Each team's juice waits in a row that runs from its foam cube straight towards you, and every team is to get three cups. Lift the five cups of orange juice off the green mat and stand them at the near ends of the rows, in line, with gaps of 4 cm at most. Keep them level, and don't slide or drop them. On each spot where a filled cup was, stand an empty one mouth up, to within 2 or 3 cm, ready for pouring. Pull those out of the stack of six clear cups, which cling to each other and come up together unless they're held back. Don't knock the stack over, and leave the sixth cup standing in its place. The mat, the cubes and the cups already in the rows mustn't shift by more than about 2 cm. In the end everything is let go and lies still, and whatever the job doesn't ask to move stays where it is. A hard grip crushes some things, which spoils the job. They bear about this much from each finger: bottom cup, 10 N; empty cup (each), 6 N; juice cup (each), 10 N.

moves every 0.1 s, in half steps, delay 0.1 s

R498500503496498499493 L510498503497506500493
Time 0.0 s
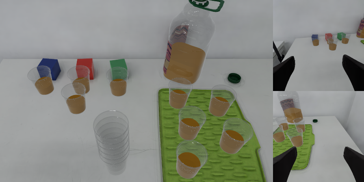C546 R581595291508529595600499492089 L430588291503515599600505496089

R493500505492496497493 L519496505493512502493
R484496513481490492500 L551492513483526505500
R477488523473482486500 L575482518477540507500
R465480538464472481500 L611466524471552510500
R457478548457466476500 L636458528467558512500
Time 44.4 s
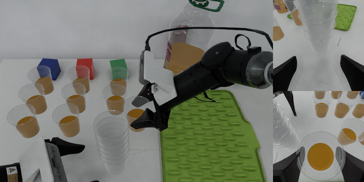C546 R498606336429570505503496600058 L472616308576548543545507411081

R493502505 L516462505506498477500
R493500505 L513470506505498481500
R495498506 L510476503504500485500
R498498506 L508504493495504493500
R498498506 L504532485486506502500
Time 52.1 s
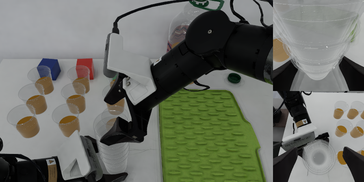C546 R485584315431573499497499600085 L487622314581545539544498410075

R504512495 L501498506
R504510495 L501496506
R503508492 L498496506
R503508492 L498498506
R503508492 L499498504
R505508494 L499498504
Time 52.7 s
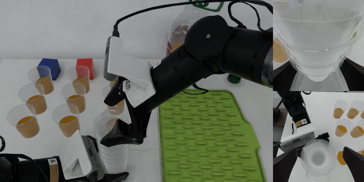C546 R485585315431572499497498600085 L487622315580545539544499410075

R504506495
R502502497
hold
R501500496
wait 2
R501500498499500502473 L500498500500500500475
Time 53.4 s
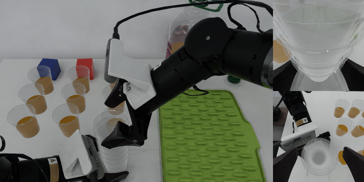C546 R485586315431573499497498600086 L487622315580545540545499411075

R501500498499500502473 L500498500500500500475
R500500497500500500486 L500500500500500500488
hold
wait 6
R502490501
R502482501
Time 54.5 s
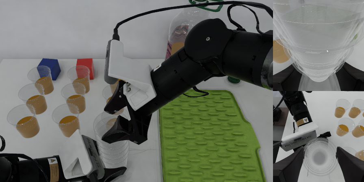C546 R485586314431573498496499600059 L487622315580545540545499411052

R500456503
R496432505503500502500
R498414503
R499412502
R502426501
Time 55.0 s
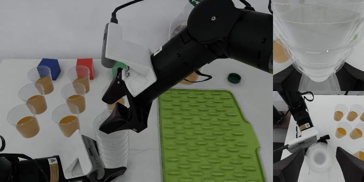C546 R485577314431573498496499600059 L487622315580545540545499411052

R502440501
R501460498
R500470500
R500480503
R498484506
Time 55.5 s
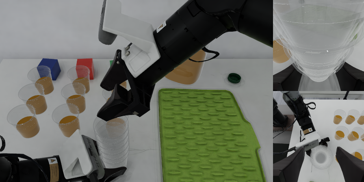C546 R486569313432573497496500600059 L487622315580545540545499411052

R497486508
R497488508
R497488508
R497490508
R498490506
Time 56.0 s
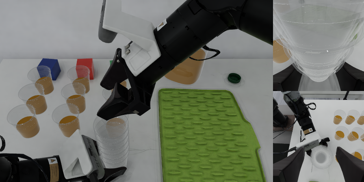C546 R486568313432573497496500600059 L487622315580545540545499411052

R498494506
R499496504
R499496504
R499498504
hold
hold
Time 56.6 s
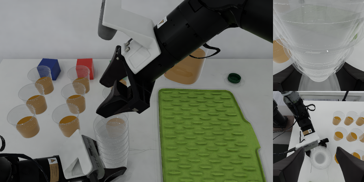C546 R485567314431573498496499600059 L487622315580545540545499411052

hold
hold
hold
R500502500500498500527
R500502500500498500527
R500512500500498500514
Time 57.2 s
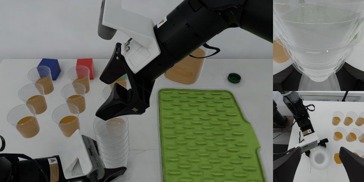C546 R485567314431572499496498600078 L487622315580545540545499411052

R501522498
R501552498
R501578496496498499500
R500582497
R500576497
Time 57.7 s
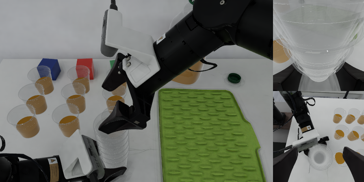C546 R486575313431573498495497600086 L487622315580545540545499411052

R497562500
R497554500
R499542502494502498500
R498534499494502498500
R500526497494500498500
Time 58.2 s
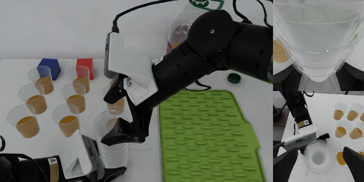C546 R485583314431572500495496600086 L487622315580545540545499411052

R501522493493500499500
R501520493493498499500
R501518493493498499500
R501516493494498498500
R502518494492500497500
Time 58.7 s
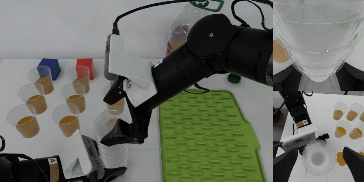C546 R485584315430572500496496600086 L487622315580545540545499411052

R502516494492500497500
R502510494494500498500
R502506494
R502502494
R501500496
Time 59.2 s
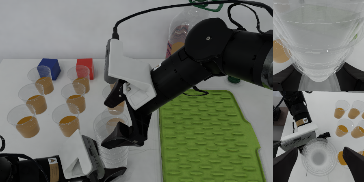C546 R485586314431572499496497600086 L487622315580545540545499411052

hold
hold
hold
hold
hold
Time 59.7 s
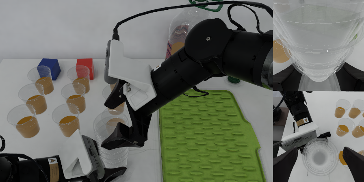C546 R485586314431572498496499600086 L487622315580545540545499411052

R500498500500500500472
R500498500500500500472
R500498500500500500485
hold
hold
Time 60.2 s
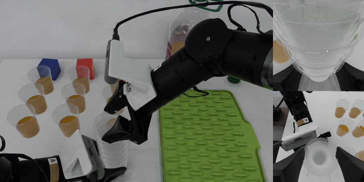C546 R485586314431572498496499600059 L487622315580545540545500411052

hold
hold
hold
hold
hold
R500500500502500501506
R500500500502500501506
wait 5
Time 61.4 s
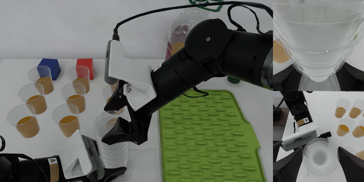C546 R485586314431572498496499600064 L487622315580545540545500411052

hold
hold
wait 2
R499498502500500500493
R499498502500500500493
hold
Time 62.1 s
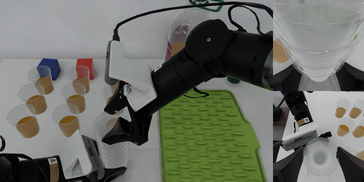C546 R485586314431572498496499600060 L487622315580545540545500410052

hold
hold
hold
hold
hold
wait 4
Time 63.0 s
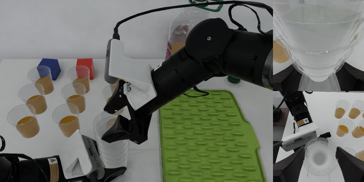C546 R485586314431572498496499600058 L487622315580545540545500411052

hold
hold
R500502500500500500505
R500502500500500500505
R501504498
R501502498
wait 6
R500500500498500499493
R500500500500500500493
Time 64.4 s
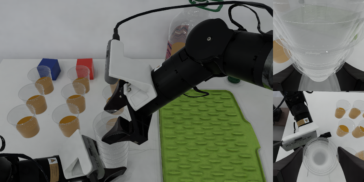C546 R485586314431572498496498600061 L487622315580545540545500411052

hold
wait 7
R500492500
R500484500
R500458503
R499434504
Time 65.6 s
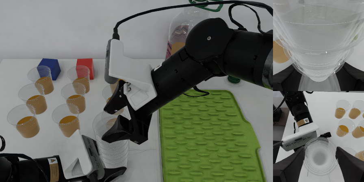C546 R485585314431572498495499600058 L487622315580545540545500411052

R499418504502502501500
R502414504
R505426504
R506440502
R506458502
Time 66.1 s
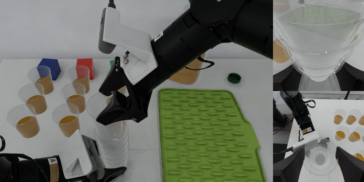C546 R485571314431572496495500600058 L487622315580545540545500411052

R506470502
R503480505
R502484507
R501486508
R501486508
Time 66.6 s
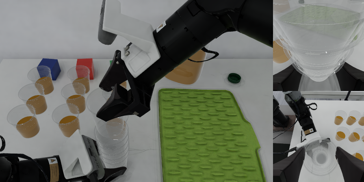C546 R485568313431573496495501600058 L487622315580545540545500411052

R501486508
R501486508
R501488508
R501492508
R499496507
R501500506
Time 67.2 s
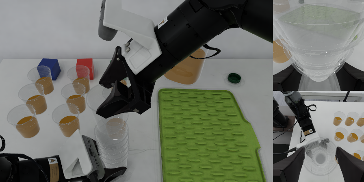C546 R485567313431572497495499600058 L487622315580545540545500411052

R499500504
R499500504
hold
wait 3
R502490504
R503478505501502498500
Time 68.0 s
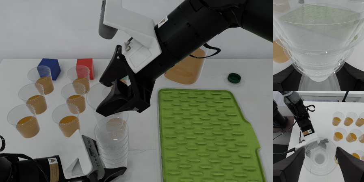C546 R485566314430572498496499600058 L487622315580545540545500411052

R514484524501516498500
R525500540498526499500
R544518570498548499500
R557528596501564498500
R571542613503574500500
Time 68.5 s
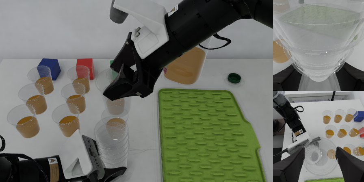C546 R490565322432572512514497599058 L487622315580545540545500411052

R580548622507578501500
R589556626510580500500
R596560630511580499500
R604566626513576500500
R608574624513572500500
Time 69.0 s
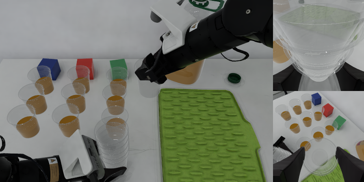C546 R507576345449572547564496577058 L487622315580545540545500411052

R602582609513562500500
R595582599512552497500
R574574574511536499500
R553564555510524497500
R530550534510512497500
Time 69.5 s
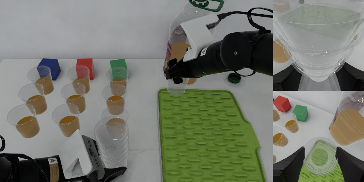C546 R526594363471571564590497544058 L487622315580545540545500411052

R512540520510504497500
R503524512510500497500
R500512510508498496500
R500502510508496496500
R500496510511496496500
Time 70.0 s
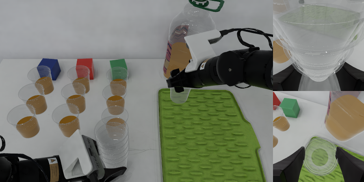C546 R528603365475572564593499538058 L487622315580545540545500411052

R500494510512494494500
R501492511511494493500
R500492510511494493500
R500490510511494493500
R500492510509494495500
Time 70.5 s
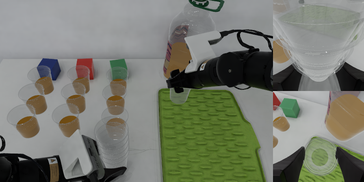C546 R528603365474571565593499538058 L487622315580545540545500411052

R499496507507496495500
R498520499498500499500
R499544492489504504500
R497544490489504504500
R498534493492504504500
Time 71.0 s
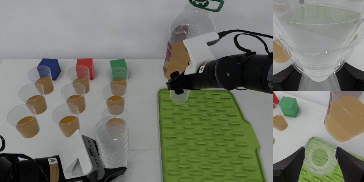C546 R528606365475571565592497539058 L487622315580545540545500411052

R498514496
R497504498
hold
hold
hold
